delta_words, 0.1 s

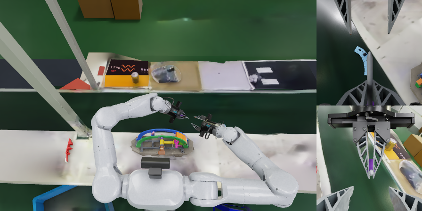R 195 1018 528, -67 42 61, 43 -44 79, 39. L 146 1052 573, 76 64 -2, -41 46 -79, 5. Camera 1317, -2 85 53, 100 2 0

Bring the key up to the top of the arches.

R right 6 up 4 near 5 tipaway 0 open 1 L right 0 close 5
